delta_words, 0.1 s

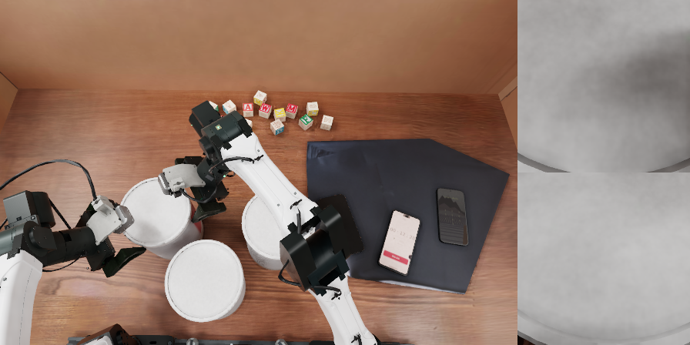R -164 688 243, -59 74 -33, -47 2 88, 95. L -283 689 169, 55 75 36, 58 -3 -81, 95. Camera 856, -1 91 41, 100 1 0

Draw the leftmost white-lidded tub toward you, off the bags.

R left 7 down 4 near 11 tipnear 1 ccw 2 close 1 L right 2 down 1 near 9 tipaway 1 cw 1 close 1
